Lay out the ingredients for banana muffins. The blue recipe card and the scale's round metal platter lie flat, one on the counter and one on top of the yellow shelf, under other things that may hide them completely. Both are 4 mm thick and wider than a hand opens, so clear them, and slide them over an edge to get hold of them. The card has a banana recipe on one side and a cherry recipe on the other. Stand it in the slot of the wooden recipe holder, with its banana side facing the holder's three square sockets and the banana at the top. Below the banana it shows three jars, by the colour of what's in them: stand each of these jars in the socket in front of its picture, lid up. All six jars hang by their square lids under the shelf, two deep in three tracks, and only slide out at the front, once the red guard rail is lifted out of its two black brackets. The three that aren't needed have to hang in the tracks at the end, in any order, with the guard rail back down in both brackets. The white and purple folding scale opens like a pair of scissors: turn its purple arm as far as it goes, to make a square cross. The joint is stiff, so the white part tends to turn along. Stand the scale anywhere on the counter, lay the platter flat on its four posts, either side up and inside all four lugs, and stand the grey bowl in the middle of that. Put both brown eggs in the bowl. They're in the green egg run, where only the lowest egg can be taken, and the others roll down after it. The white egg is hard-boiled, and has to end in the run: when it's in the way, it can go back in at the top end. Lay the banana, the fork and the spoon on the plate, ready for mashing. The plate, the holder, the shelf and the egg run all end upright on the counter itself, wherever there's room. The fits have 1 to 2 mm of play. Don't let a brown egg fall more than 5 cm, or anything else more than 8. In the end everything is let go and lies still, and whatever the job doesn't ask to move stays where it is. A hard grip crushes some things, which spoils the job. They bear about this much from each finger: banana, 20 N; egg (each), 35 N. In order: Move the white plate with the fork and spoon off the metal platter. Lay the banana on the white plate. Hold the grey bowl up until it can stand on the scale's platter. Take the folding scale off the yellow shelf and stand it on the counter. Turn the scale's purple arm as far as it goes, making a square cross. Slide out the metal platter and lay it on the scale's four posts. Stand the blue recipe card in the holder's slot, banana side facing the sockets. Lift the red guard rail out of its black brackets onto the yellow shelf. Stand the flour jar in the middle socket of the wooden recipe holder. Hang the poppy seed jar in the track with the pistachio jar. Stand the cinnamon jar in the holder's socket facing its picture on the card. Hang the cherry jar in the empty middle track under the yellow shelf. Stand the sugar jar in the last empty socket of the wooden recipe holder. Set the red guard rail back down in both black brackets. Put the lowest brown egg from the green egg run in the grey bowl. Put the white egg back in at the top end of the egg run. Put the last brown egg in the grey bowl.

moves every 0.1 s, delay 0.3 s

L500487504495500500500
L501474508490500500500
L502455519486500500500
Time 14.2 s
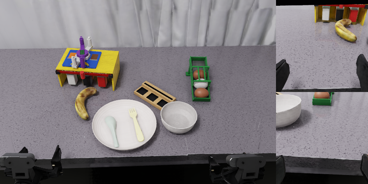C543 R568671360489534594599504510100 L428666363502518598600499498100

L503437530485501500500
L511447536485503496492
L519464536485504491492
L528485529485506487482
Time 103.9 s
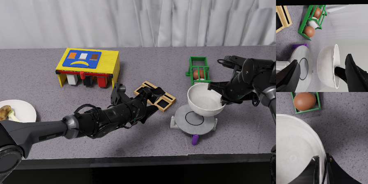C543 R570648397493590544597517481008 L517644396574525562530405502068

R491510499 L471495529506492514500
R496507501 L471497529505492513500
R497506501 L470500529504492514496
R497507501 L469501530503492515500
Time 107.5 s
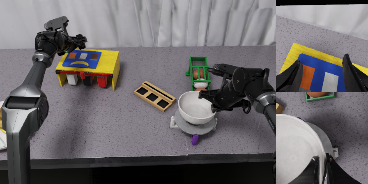C543 R563653395489590542598518487008 L437645472508561579596474510061

L494495503501502502500
L495495502
L495494502501502502500
L496493502
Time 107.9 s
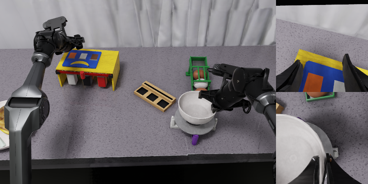C543 R563653395489590542598518487008 L433648476508561579597477508061

L496493501
L499491499
L500490497
L502490497
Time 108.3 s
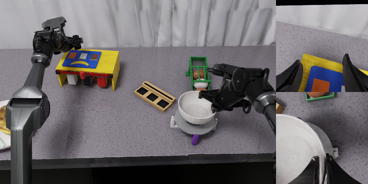C543 R563653395489590542598518487008 L431649478507561579598479507061

L502489496
L502489496
L502489496
L502490496
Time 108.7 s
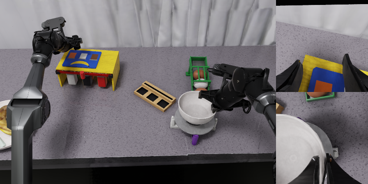C543 R563653395489590542598518487008 L431649478507561579598479507061

L501490497
L500492498
L500497499
hold
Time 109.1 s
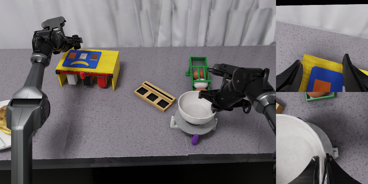C543 R563653395489590542598518487008 L431648478508561579597479507061

hold
hold
hold
R501503500
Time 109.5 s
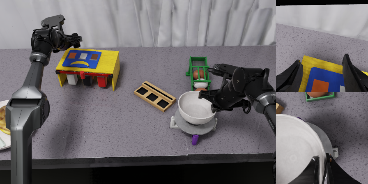C543 R563653395489590542598518487008 L432646477508560579597479506061

R501506501
R501509501
R500506501
R499507501500500500493
R499508501
R499508501
R500509501
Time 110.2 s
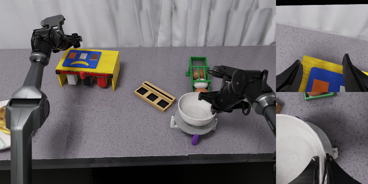C543 R563655395489590542598518487008 L432646477508560579597479506061

R500509501
R500508500
R500505500500500500514
R499502500500500500514
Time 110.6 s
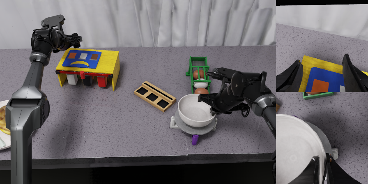C543 R563657395490590542598517487008 L432646477508560579597479506061

R499502500499500500512
R500503499
R500502499
R500502499
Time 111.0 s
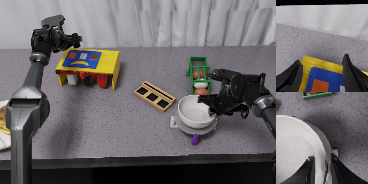C543 R563658395490590543597518486021 L432646477508560579597479506061

R500502499
R500502499
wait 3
R502488494 L504508500498501500500
R503476489 L508516499497502500500
R503467488 L508519499496502500500
R503461490 L507519499497501500500
R503472493 L506514500
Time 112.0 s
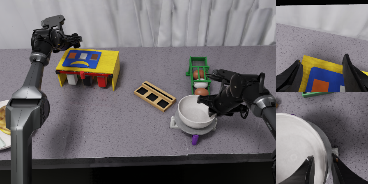C543 R563657394489591540598517486022 L432647477508561579597479506061

R503483496 L506513501
R503491498 L506508501
R503493499 L507510500
R503493499 L507509499
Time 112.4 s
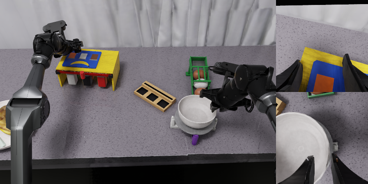C543 R563649392489591540598518487022 L432653477508564577597479507061

R503493499 L507508499
R502494500 L512508498498503500500
R501496500 L516508497498504500500
R501498500 L520508497498506500500
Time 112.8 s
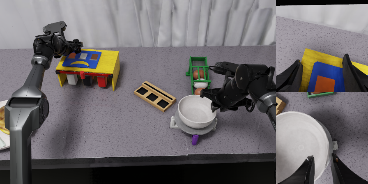C543 R563649391489591540598518487022 L431653477508562578597479507061

L524508497498508500500
L525508496498509500500
L524508496498510500500
L522508496497510499500
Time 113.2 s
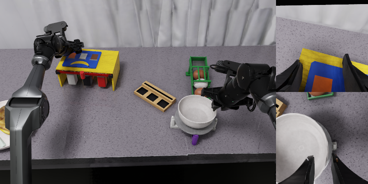C543 R563647391489590541598518487022 L434653477510562578598479504061

L523508495497510499500
L523508495497509499500
L523508495498509499500
L525508494498510499500
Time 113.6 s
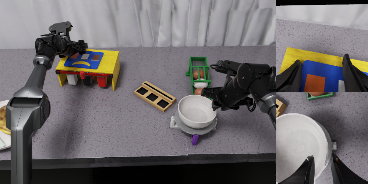C543 R563647391489590541598518487022 L438653477516562577598479496061

L526508493497511499500
L526509492497511499500
L526509492497510499500
L526508492497510498500
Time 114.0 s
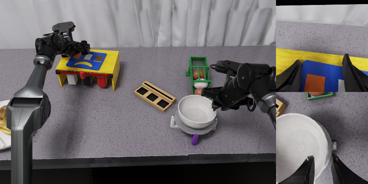C543 R563647391489590541598518487022 L442653476522561576597479488061

L526508492497510498500
L526508491497511498500
L527508490497511498500
L527507490497511498500
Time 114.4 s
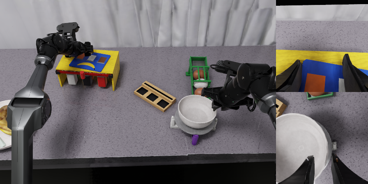C543 R563647391489590541598518487022 L446653475528562573596480480061

L527507489496511498500
L527507489496511498500
L527508488496511497500
L527507488497512497500
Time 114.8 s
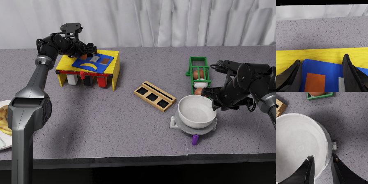C543 R563647391489590541598518487022 L450653473534562571594480472061

L527507488497512497500
L524507488496511498500
L522507489496511497500
L523508488496511497500
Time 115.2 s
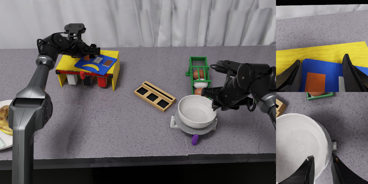C543 R563647391489590541598518487022 L454653472541562567591480464061

L526509486496511497500
L525509486496508497500
L525510485496506497500
L523508486495505497500
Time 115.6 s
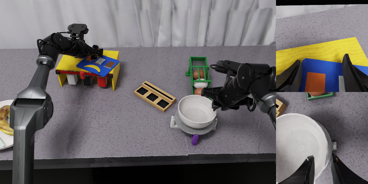C543 R563647391489590541598518487022 L457653470546562564588480457061

L521507488495504496500
L515502492495504496500
L510498494495504497500
L509497495496503497500
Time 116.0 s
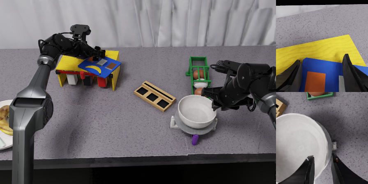C543 R563647391489590541598518487022 L460653469547562563587481454061

L506495495497502497500
L504495496498501498500
L504495497498501498500
L503495497498500498500
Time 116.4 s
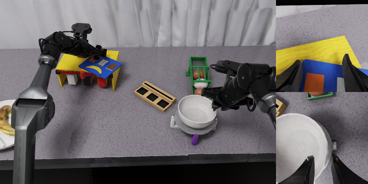C543 R563647391489590541598518487022 L461652468548562562586480453061

L504498497498501498500
L505499497499499498500
L506498497501498498500
L506498497
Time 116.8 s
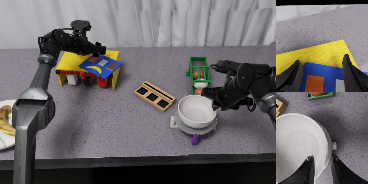C543 R563647391489590541598518487022 L461649469548561563586480454061

L508496497
L509496497
L509498496
L509499496
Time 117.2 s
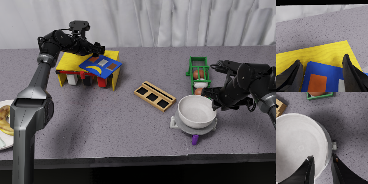C543 R563647391489590541598518487022 L459649469545561565588481457061

L509499496
L508499497
L506499498
L504499498
L502499499
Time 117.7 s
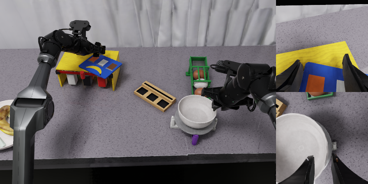C543 R563647391489590541598518487022 L460649469546561565588480456061

hold
hold
hold
L496494496502499504495
